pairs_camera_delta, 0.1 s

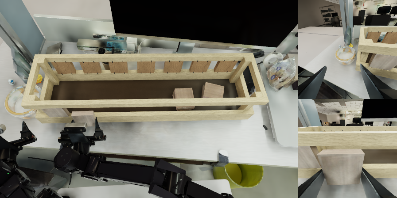R -243 83 799, -6 -81 58, 100 -3 5, 77. L -481 103 726, -31 -70 64, 95 -26 17, 86. Camera 892, 3 -46 -89

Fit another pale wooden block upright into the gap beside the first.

R: position x=-2 y=-4 z=+4 rotation rx=+0.4 ry=+0.1 rz=+0.4 grip=-41 | L: grip=+1
